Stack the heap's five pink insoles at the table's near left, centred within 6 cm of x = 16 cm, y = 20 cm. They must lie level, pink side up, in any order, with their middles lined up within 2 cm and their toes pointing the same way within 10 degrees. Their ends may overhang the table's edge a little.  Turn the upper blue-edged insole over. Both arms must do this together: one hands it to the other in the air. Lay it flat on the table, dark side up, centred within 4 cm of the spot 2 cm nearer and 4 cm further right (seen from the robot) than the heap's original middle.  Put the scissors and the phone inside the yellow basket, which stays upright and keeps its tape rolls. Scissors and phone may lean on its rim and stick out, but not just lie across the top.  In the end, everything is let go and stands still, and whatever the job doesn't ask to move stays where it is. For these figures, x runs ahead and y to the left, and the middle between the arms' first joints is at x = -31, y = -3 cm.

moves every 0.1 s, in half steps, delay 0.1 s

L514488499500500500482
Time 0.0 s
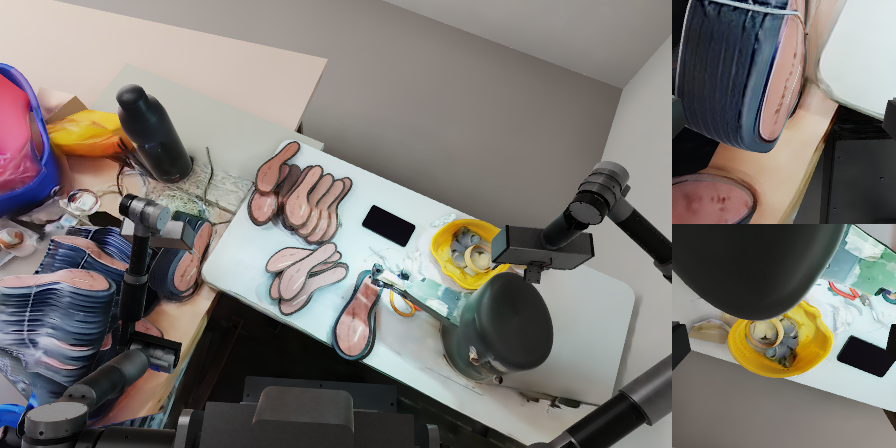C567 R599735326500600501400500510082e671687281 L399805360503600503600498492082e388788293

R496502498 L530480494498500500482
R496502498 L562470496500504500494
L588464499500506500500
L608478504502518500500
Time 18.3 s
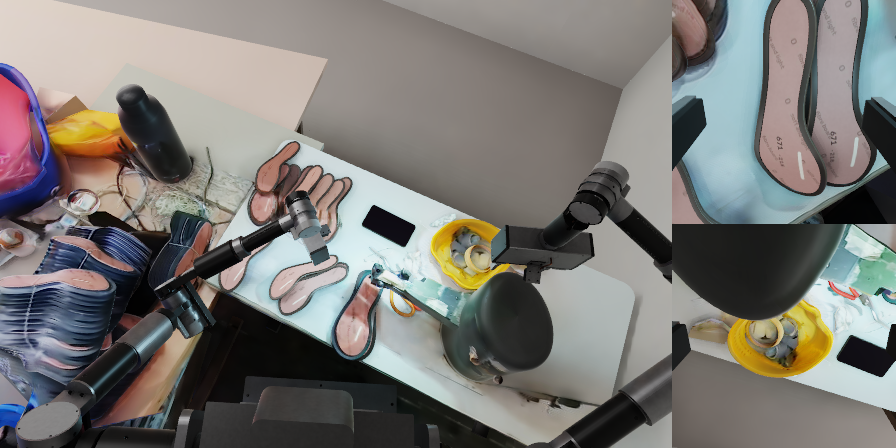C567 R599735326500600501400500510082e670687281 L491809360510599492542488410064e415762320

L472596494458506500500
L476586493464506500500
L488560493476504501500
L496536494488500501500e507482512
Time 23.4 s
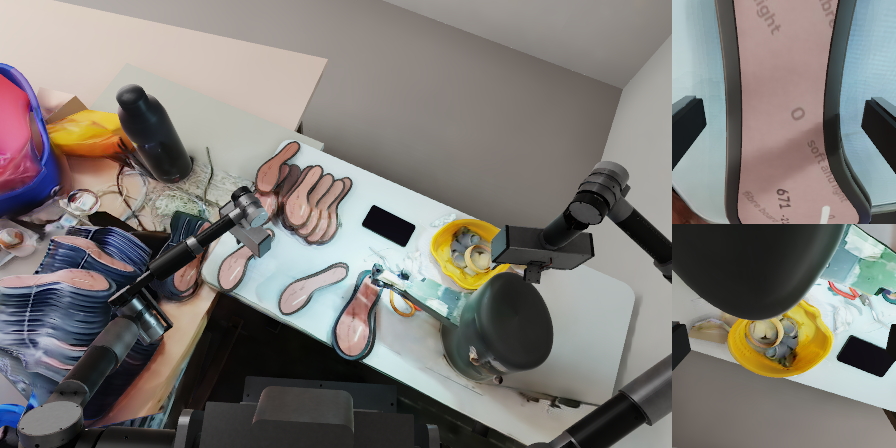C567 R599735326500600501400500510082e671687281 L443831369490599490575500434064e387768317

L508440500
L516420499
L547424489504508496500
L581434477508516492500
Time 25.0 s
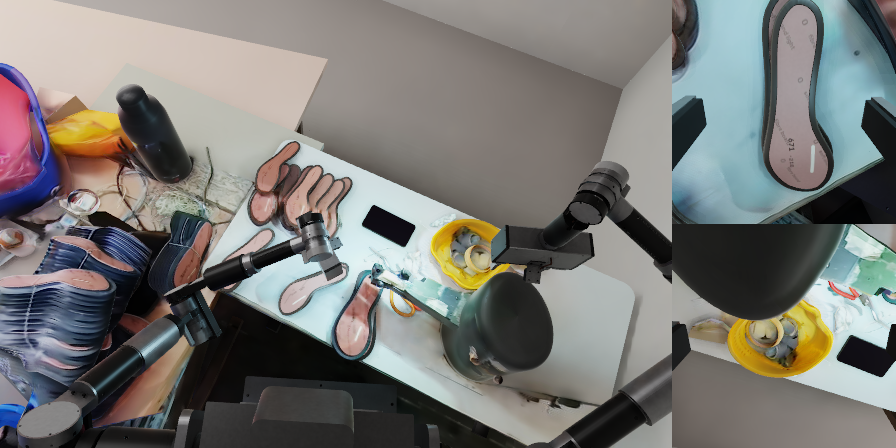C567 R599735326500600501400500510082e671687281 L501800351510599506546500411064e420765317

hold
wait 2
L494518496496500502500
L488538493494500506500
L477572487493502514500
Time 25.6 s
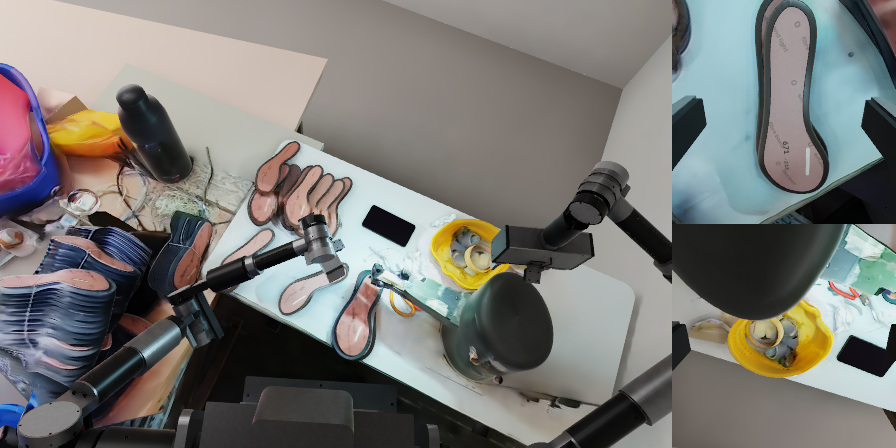C567 R599735326500600501400500510082e671687281 L500804350507600503547500412064e420766315

L471596482491502519500
L471592482491500519500
L475582483493502516500e514528471
L485558489497502510500e514526469
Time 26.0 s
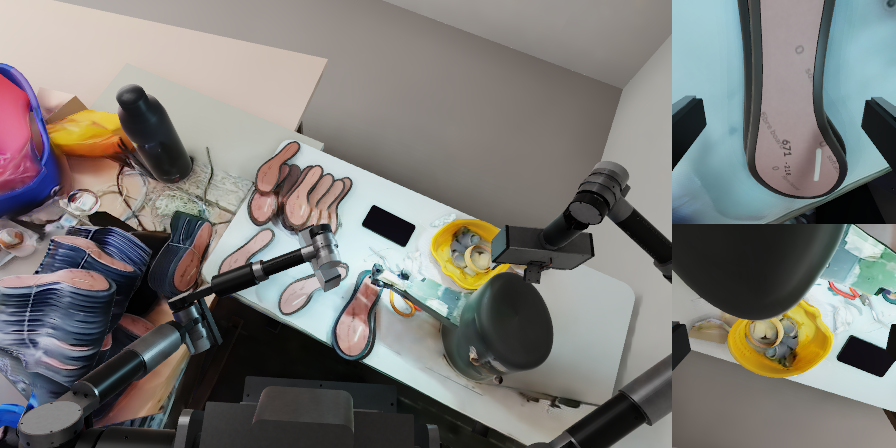C567 R599735326500600501400500510082e671687281 L493824348493600498545501411064e420769312

L495540490
L496530496
L496528496
L496528496e505516482
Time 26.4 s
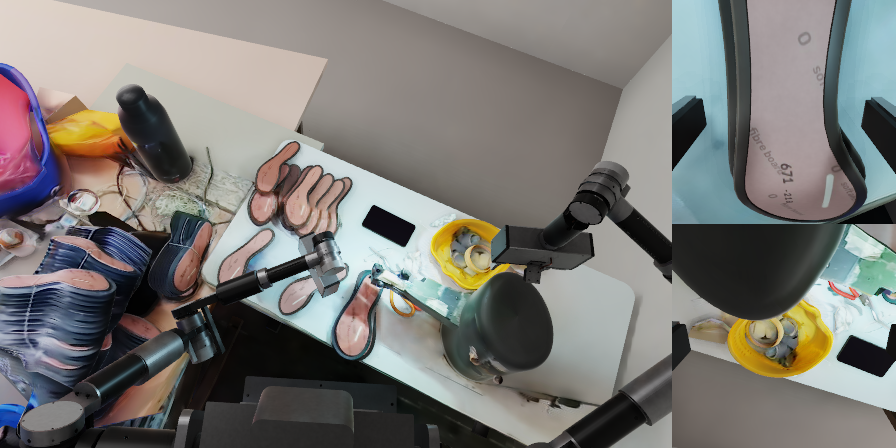C567 R599735326500600501400500510082e671687281 L493830346493600497545500411064e422773308

L496528498e509518479
L500516498
hold
hold
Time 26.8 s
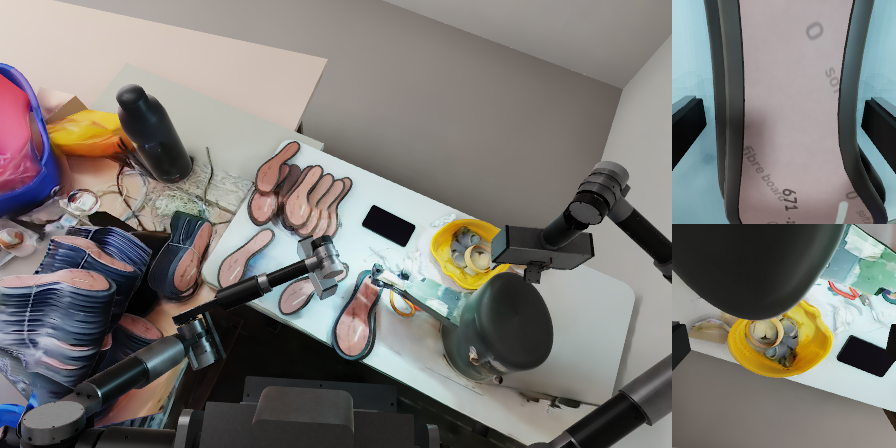C567 R599735326500600501400500510082e671687281 L492834346491600497545501411064e422775306

hold
L500498500
L500494500
L500496500
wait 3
L500498500498500500478
L500498500498500500478
L500500502500500500487
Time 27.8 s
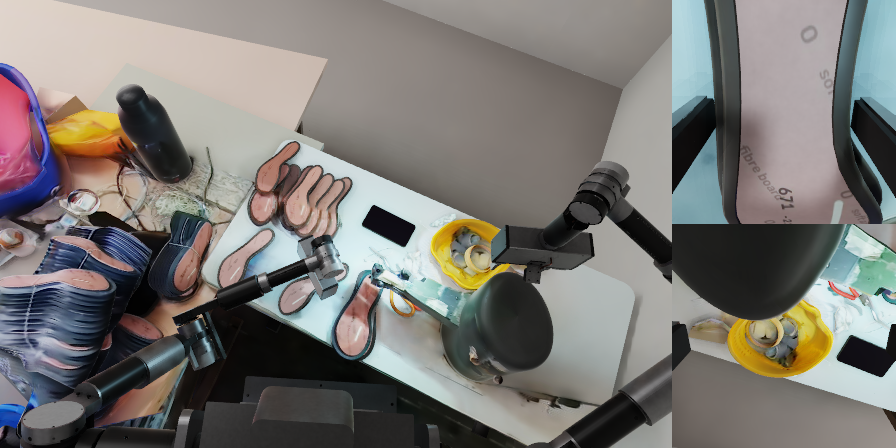C567 R599735326500600501400500510082e671687281 L492834346492600496545500411055e422775306

L500502500500500500487
L500500500500500500487
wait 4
L500500500500500500514
L500500500500500500506
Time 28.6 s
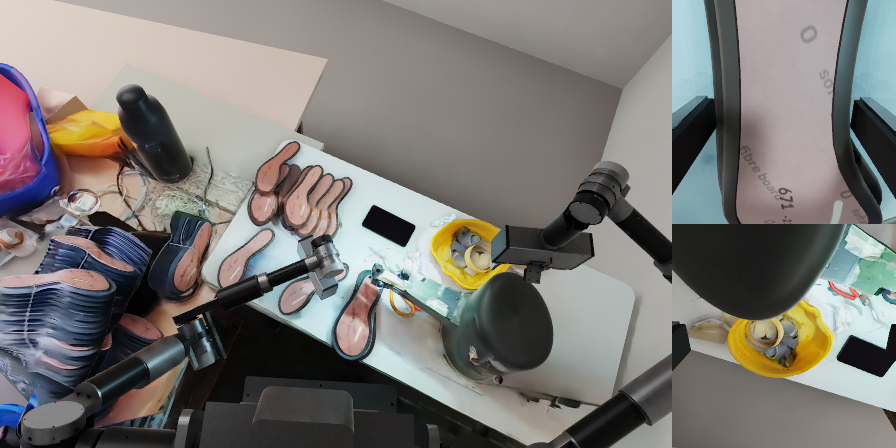C567 R599735326500600501400500510082e671687281 L492834346492600496545500411063e422775306

hold
hold
hold
hold
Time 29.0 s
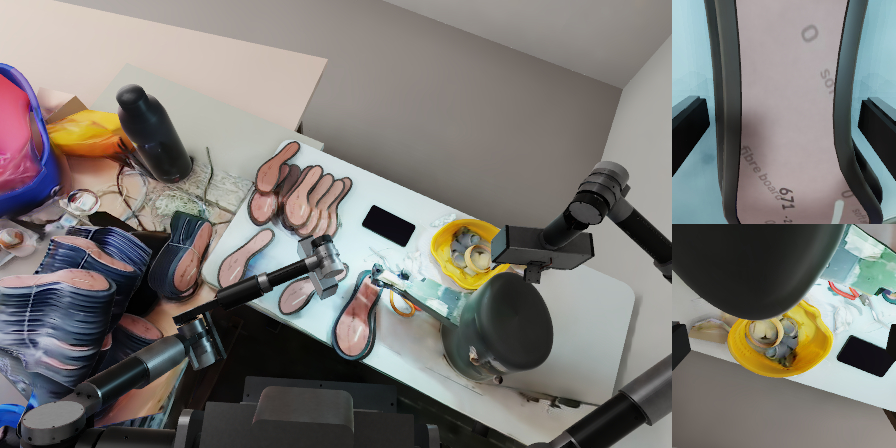C567 R599735326500600501400500510082e671687281 L492834346492600496545500411061e422775306

hold
L500496500
L500492500
L500496500
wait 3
L500498500500500500481
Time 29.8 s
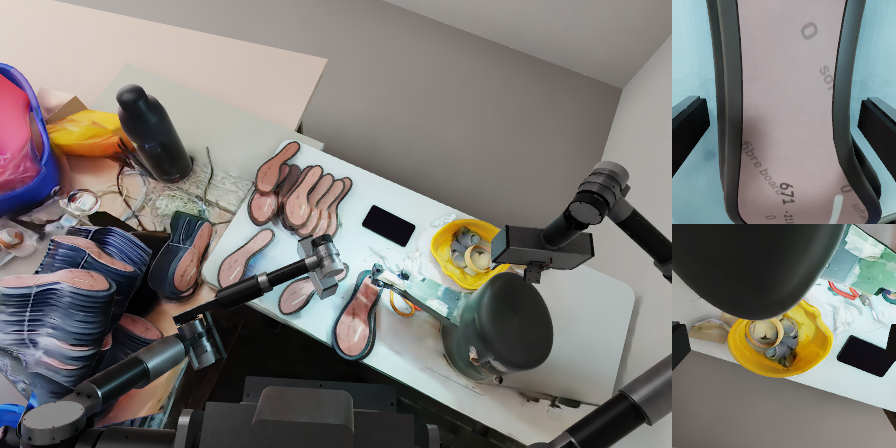C567 R599735326500600501400500510082e671687281 L492833346492600496545500411061e422775306

L500500500500500500481
L500500500500500500492
L500500500500500500492
L500500500500500500492
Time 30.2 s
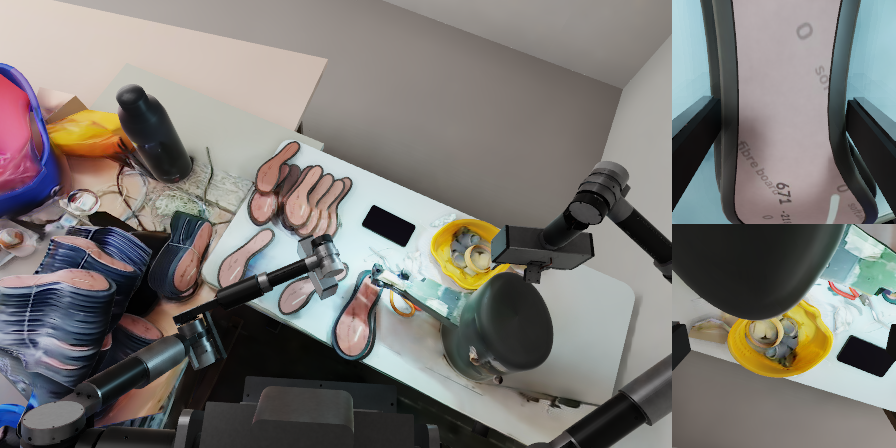C567 R599735326500600501400500510082e671687281 L492833345492600496545500411050e422775307

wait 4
L500482500
L500464500
L490444507
L479432511500496500490
L448454527500486502490
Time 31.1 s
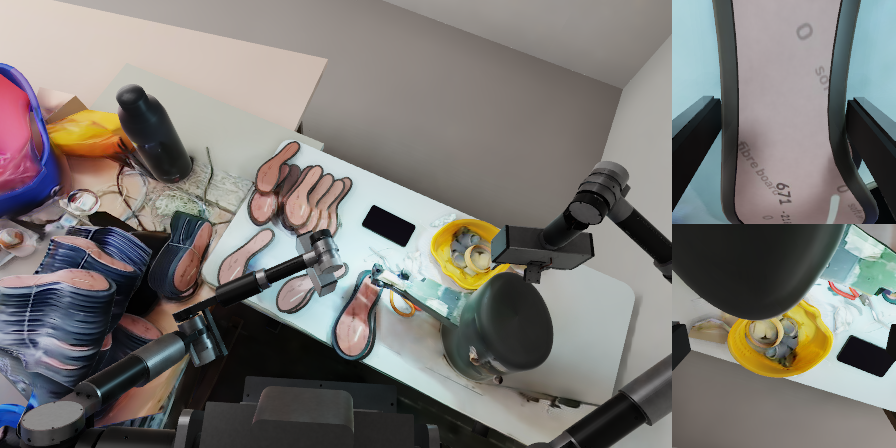C567 R599735326500600501400500510082e671687281 L490822346492600496545500411050e420774308

L420480539498480502490
L399496546498478502490
L395500548498478502490
L391502547498476504490
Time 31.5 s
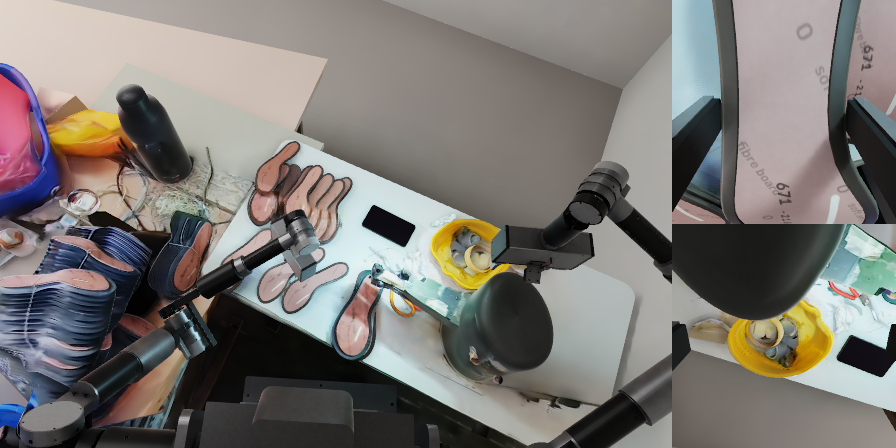C567 R599735326500600501400500510082e671687281 L470819355491599493559499419050e410773311

L391502549498476504490
L400502544498478502490
L404502542498478502490
L426514532498484502490
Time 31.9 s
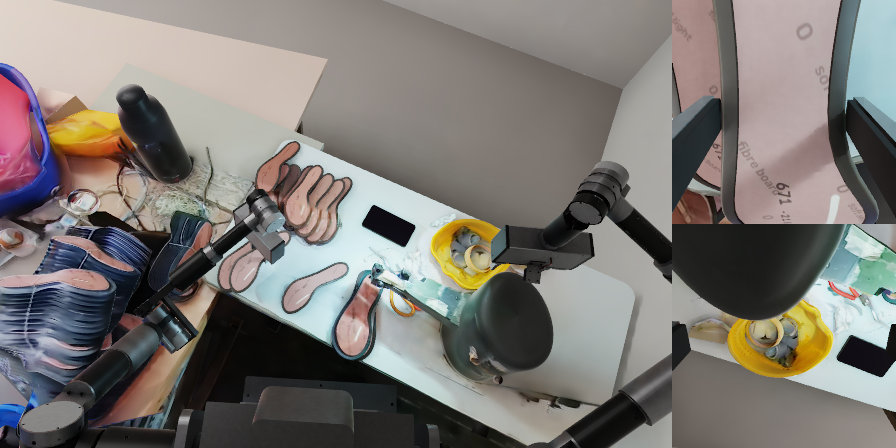C567 R599735326500600501400500510082e671687281 L449820365491599490572500430050e399774312

L447526523498490502490
L475540510
L492548502
L498540498
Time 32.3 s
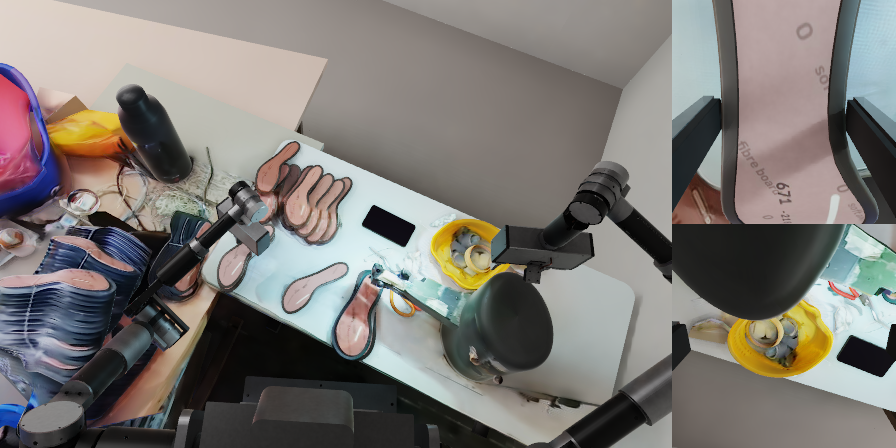C567 R599735326500600501400500510082e671687281 L442827368491599489575499434050e394774312

L498526498
L498512498
L500504498
hold
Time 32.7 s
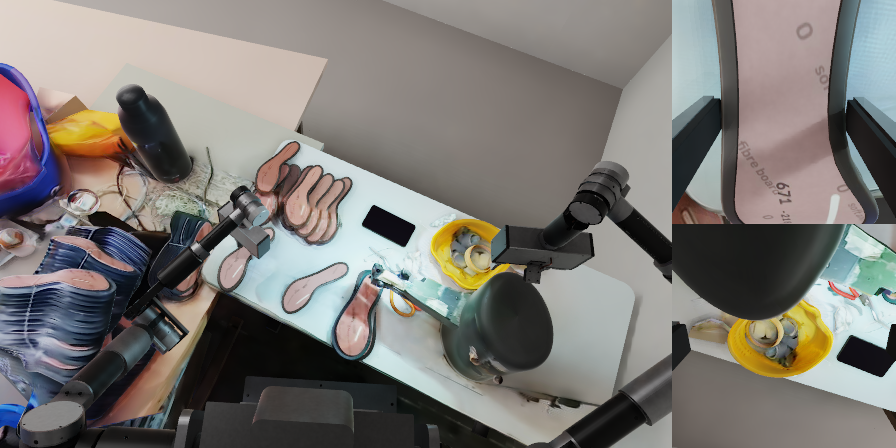C567 R599735326500600501400500510082e671687281 L442830368490599488575499434050e394775311

hold
hold
L500500500500500500515
L500500500500500500515
L500500500500500500505
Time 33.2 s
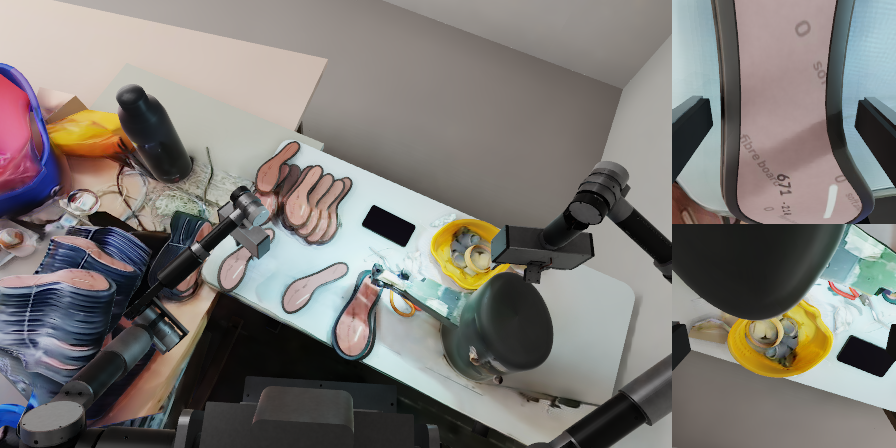C567 R599735326500600501400500510082e670687281 L442830368490599488575499434064e393775311

hold
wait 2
L500484500
L500466500
L508440500
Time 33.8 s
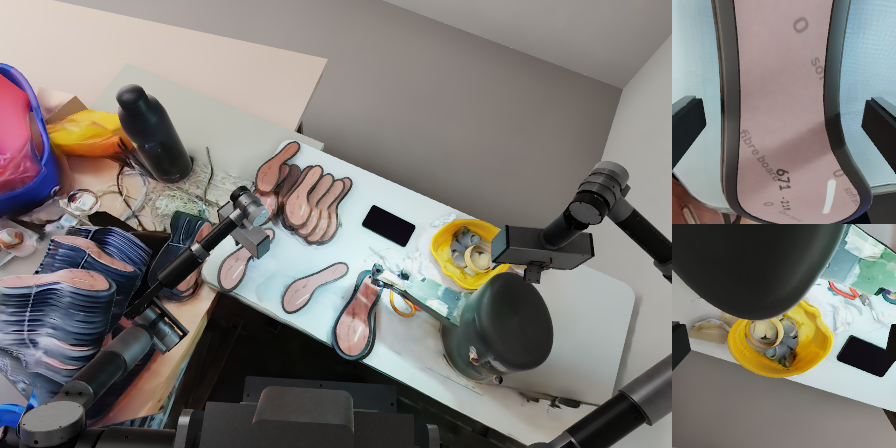C567 R599735326500600501400500510082e670687281 L442828367490599488575500433064e394774312

L516418499
L550426493506506496500
L585438485509514489500
L605454476509516487500
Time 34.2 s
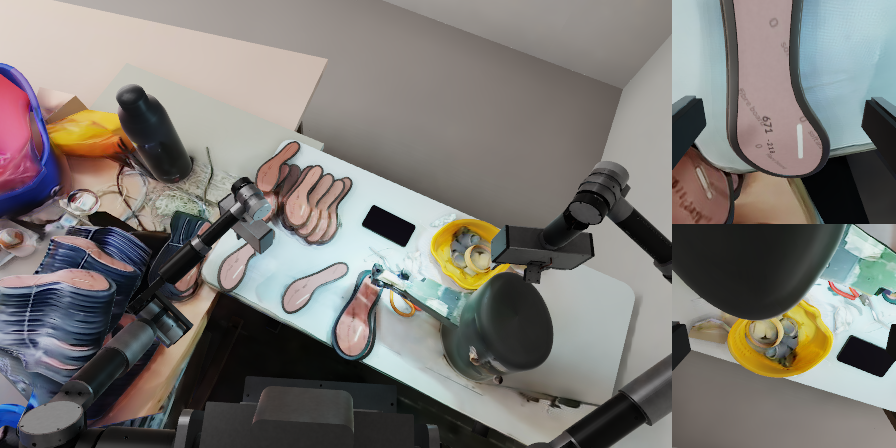C567 R599735326500600501400500510082e670687281 L451812366493599492572499430064e399771314

L609472474509516489500
L612476471507516490500
L611476473507516490500
L613476473509516489500
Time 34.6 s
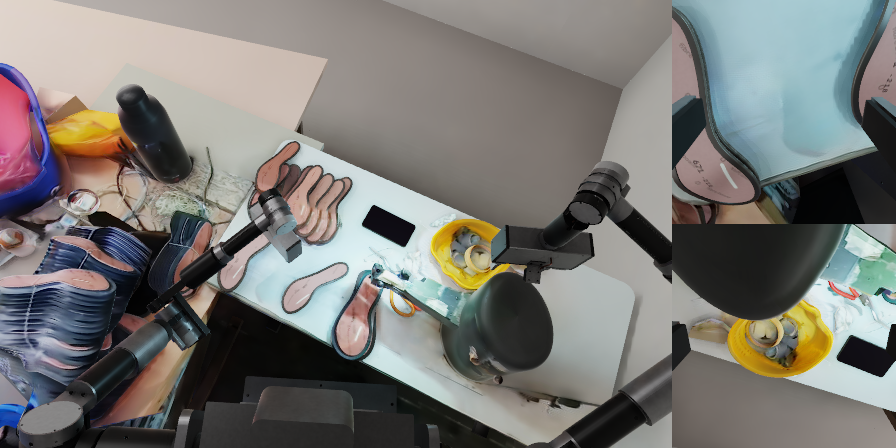C567 R599735326500600501400500510082e670687281 L475807360500600498563498422064e411770314

L612476471509516489500
L597478474508514492500e539476510
L585480479506512492500e531474514
L557486487504508496500
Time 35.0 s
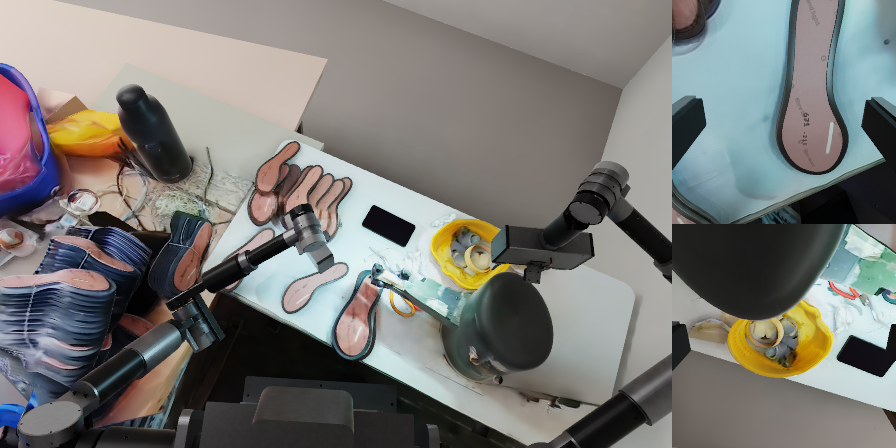C567 R599735326500600501400500510082e670687281 L496802355507600504554499416064e420767314

L537492490504506498500
L520494495
L506498498
hold
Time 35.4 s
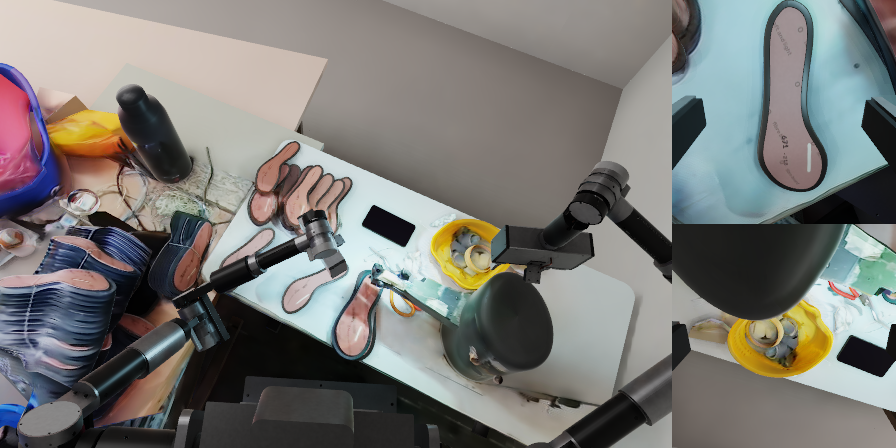C567 R599735326500600501400500510082e670687281 L501801353509599505552500414064e423766314

hold
L494520498496500504500
L490540495494500508500
L485572489491500517500
L479598483487502523500
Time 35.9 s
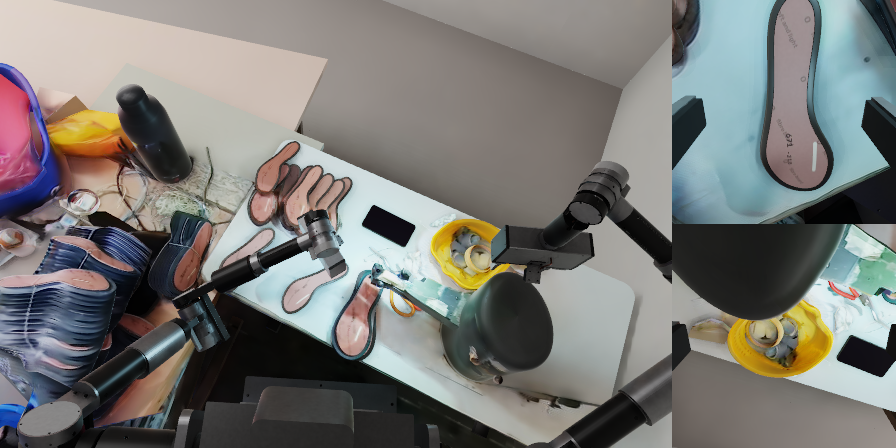C567 R599735326500600501400500510082e670687281 L499809353502600501552500415064e424766314

L479594483487502521500
L483582487489502519500
L489558491493502512500
L494538492496500506500
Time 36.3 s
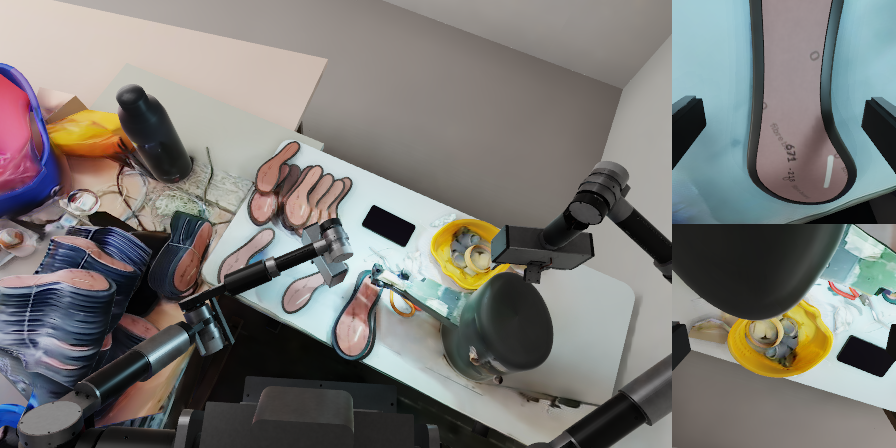C567 R599735326500600501400500510082e670687281 L495827350488599493551500414064e427767312

L496530496
L496528496
L496526496
L496526498e503516484
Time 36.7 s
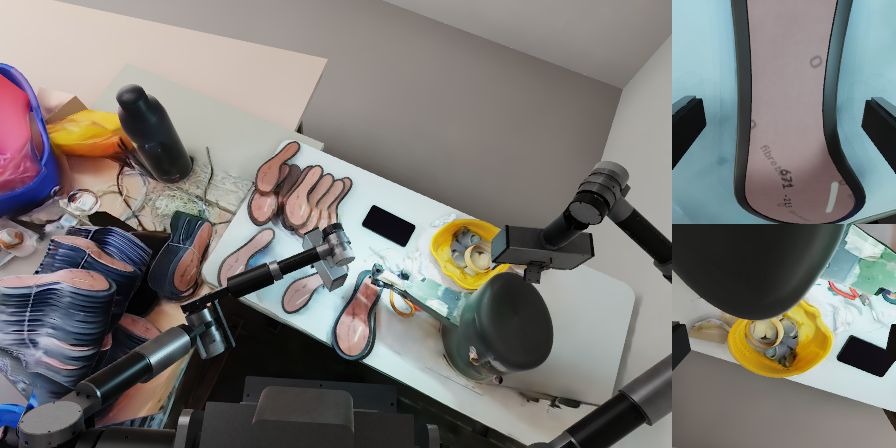C567 R599735326500600501400500510082e670687281 L495832349488599493551500414064e428768311

L498516498e505512486
L502504496
hold
hold
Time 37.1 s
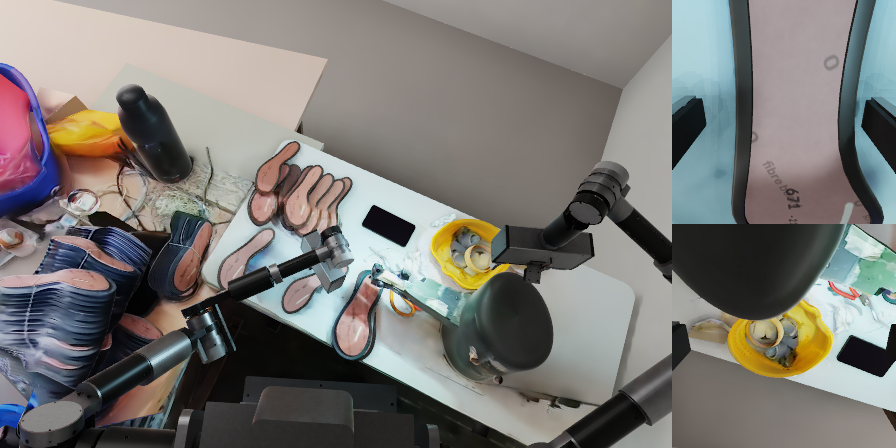C567 R599735326500600501400500510082e670687281 L494835349487599493551501414064e428770309

hold
L500500500500500500478
L500500500500500500478
L500500500500500500492
L500500500500500500493
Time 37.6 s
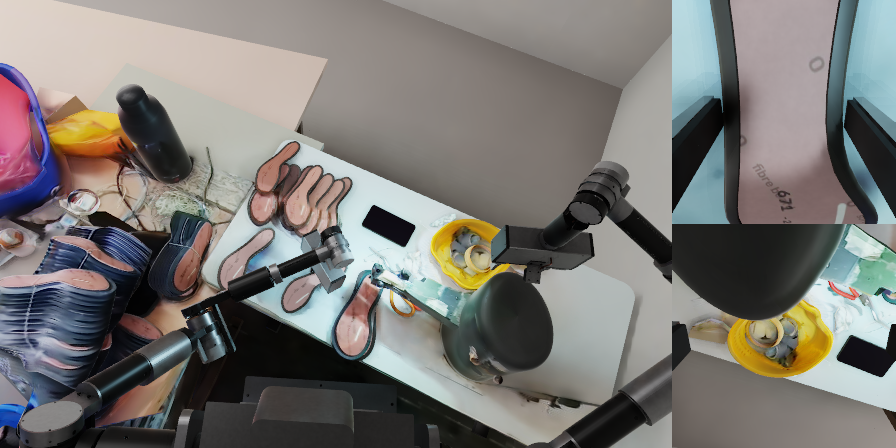C567 R599735326500600501400500510082e670687281 L494835349487599493551500414050e428770309

L500500500500500500493
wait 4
L500484500
L500466500
L490444505
L477428511500498500490
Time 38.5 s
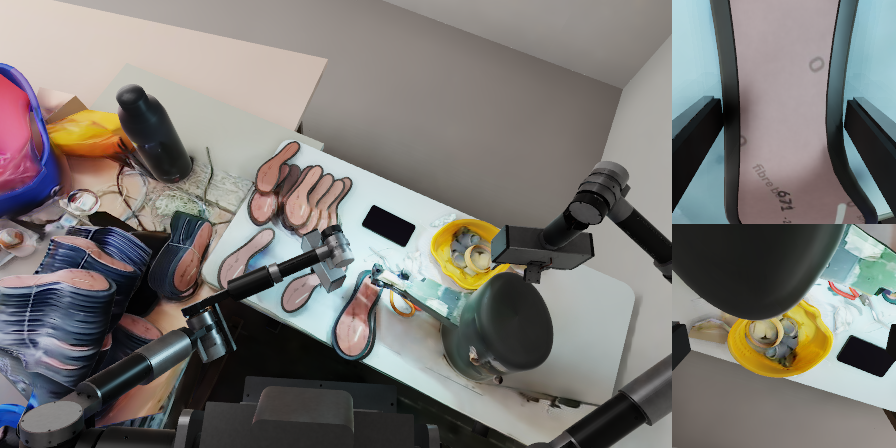C567 R599735326500600501400500510082e670687281 L494828349487599493550500413050e426769310

L441450526500490500490
L414474535500484500490
L394488540500480500490
L392494542500482500490
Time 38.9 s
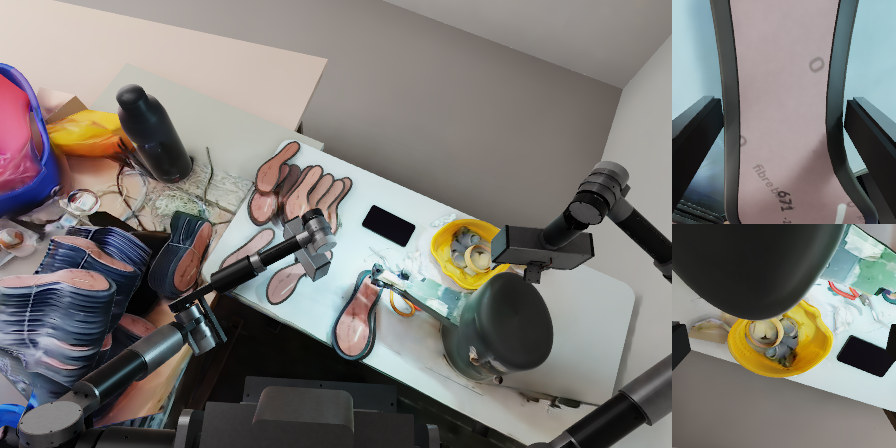C567 R599735326500600501400500510082e670687281 L478820355489599492559500419050e417769313

L386496545500482502490
L388494545500482500490
L396496540500482500490
L400496538500482502490
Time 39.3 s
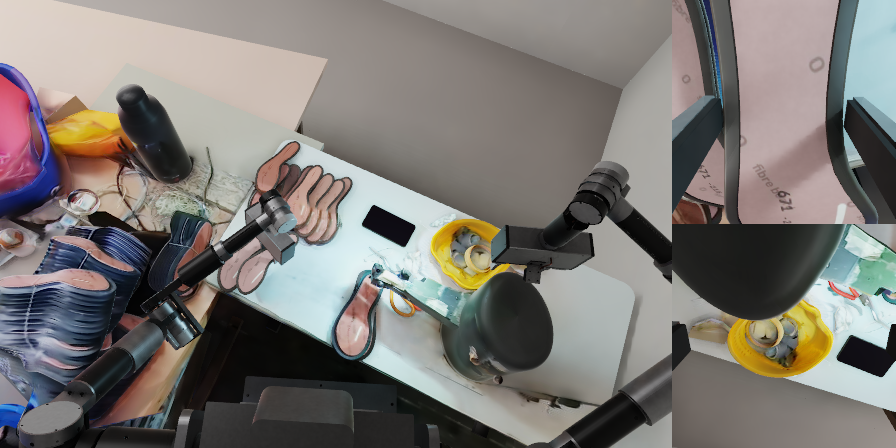C567 R599735326500600501400500510082e670687281 L455819364489599490569500428050e402771314

L428508528500488500490
L447522519500492500490
L472538508
L492548502
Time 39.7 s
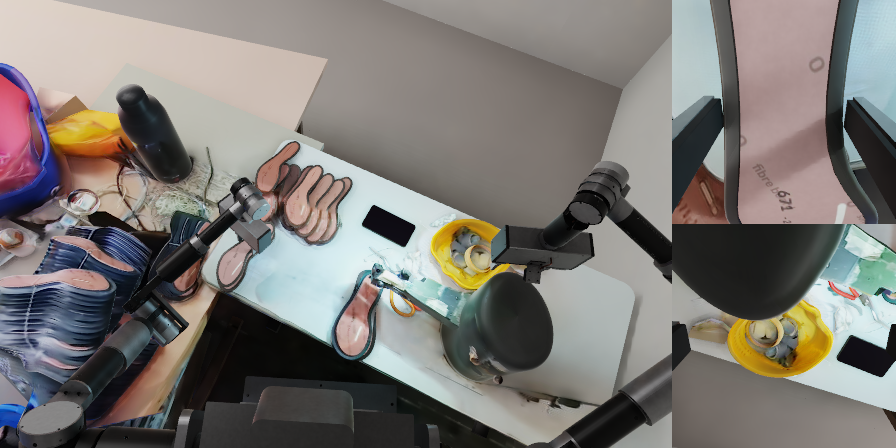C567 R599735326500600501400500510082e670687281 L443823369490599489574500433050e394771314

L498540498
L498526498
L500512498
L500504498
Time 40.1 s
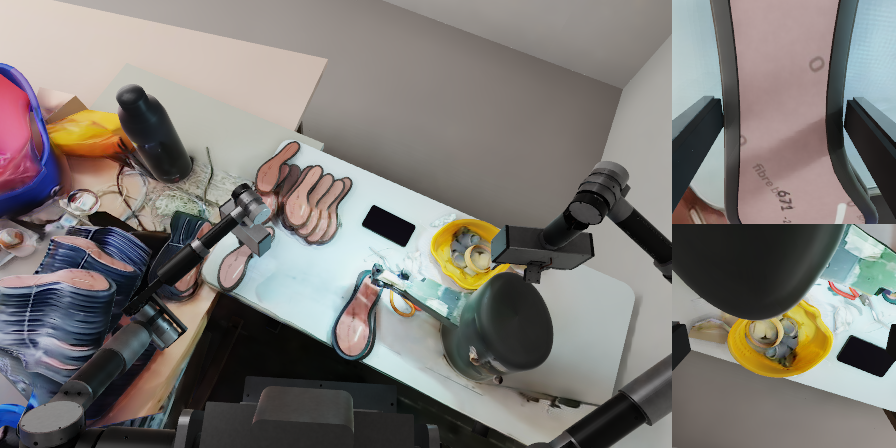C567 R599735326500600501400500510082e670687281 L443829369490599489574500433050e393773313

hold
hold
hold
R495508514500514500500 L500500500500500500515
R490516527500528500500 L500500500500500500515
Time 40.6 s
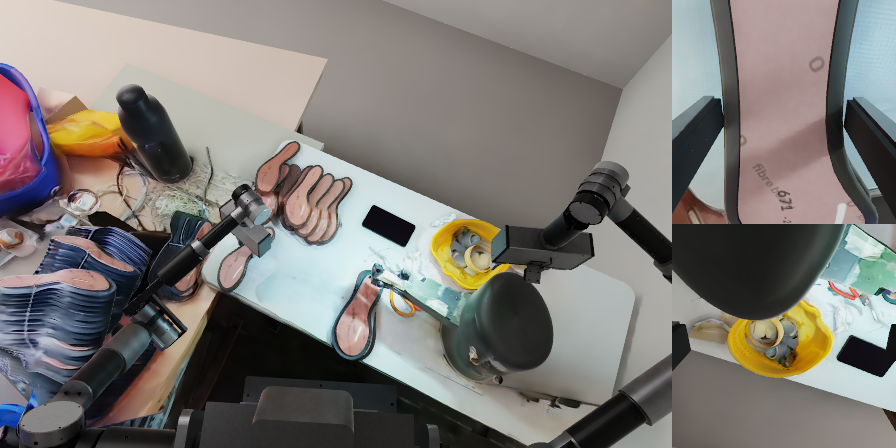C567 R598736327499600501401499514082e669686283 L443829369490599489574500433059e393773313

R479526547500550500500e477466519 L500484500500500500505
R472536566500570500500e468454528 L500466500
R470542576498580498500 L508438504
R465548578498586498500 L514416505
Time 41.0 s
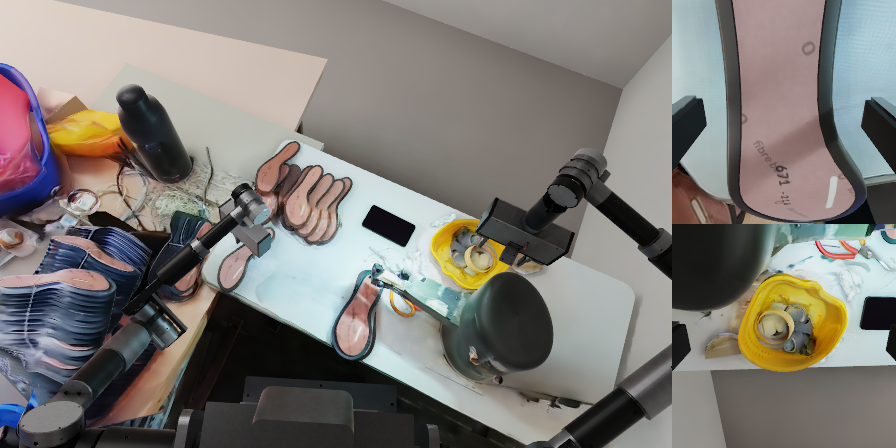C567 R592743341499600501420499560082e663681288 L442823368489599488574500433064e393772313

R458554573500586498500e445464547 L549420515517502483500
R456558565498586500500e440458544 L583430521534504466500
R457566557498586496500 L599448520540504462500
R445572551498586496500 L605468520538504462500
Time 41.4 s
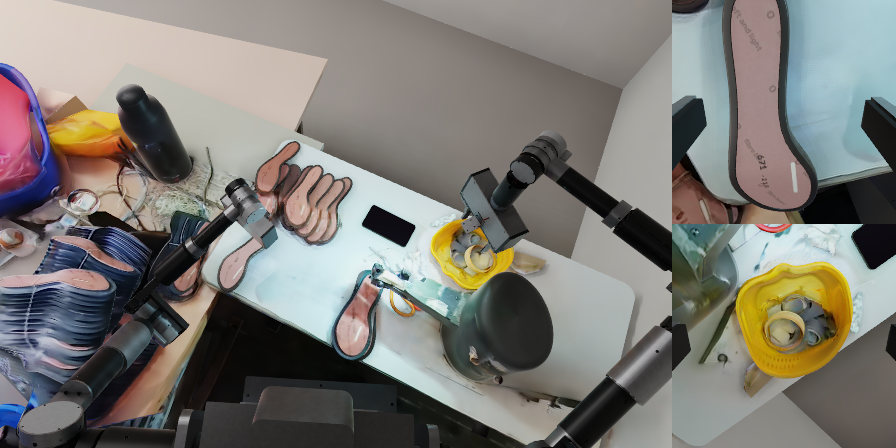C567 R583755356500600501477499597082e650676299 L458807373509599510572500431064e394773312

R436586542498584496500 L597474516534504466500
R430598534496582494500e399482560 L585478513530504470500
R425602520494580492500e389480557 L561484508521502479500
R430602510495578490500 L538492504511502487500e513520477
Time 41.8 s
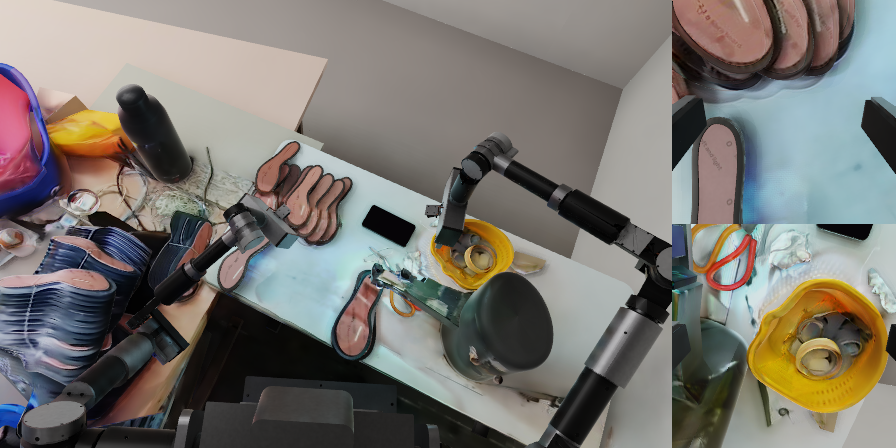C567 R568775364503600497541501591082e632676311 L476802377531590531571500429064e395780306

R428602508498576492500 L520496501506502494500
R424606505496576494500e388520543 L506500498
R430598504496570494500e388516535
R440586508498562492500
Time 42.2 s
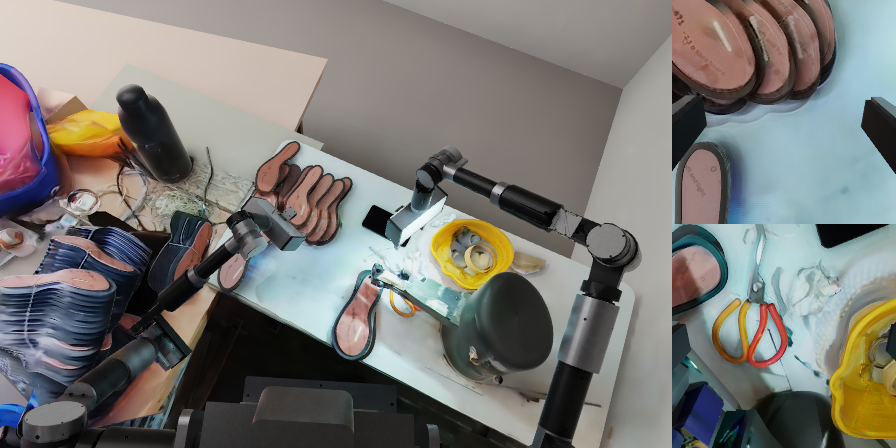C567 R552796366503600493585501553082e611679320 L479802377534588532570500429064e396782303

R454564503498546496500
R470540500498528498500e442504507
R486520499498512498500e460490502
R500504502
